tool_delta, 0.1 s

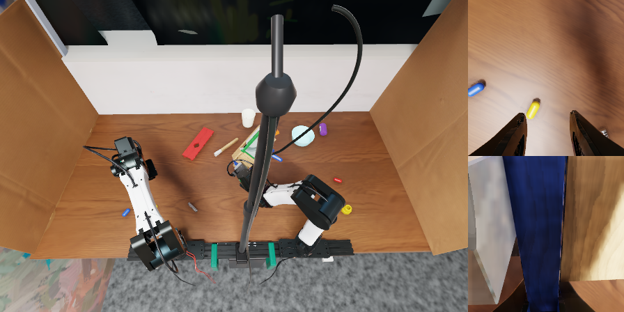R 81 927 512, -6 56 82, 66 -60 46, 12. L -338 778 416, -19 92 35, 88 0 48, 28. Camera 995, 1 84 55, 100 -1 0

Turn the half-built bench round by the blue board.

R540488497499516536488 L500500500500500500501
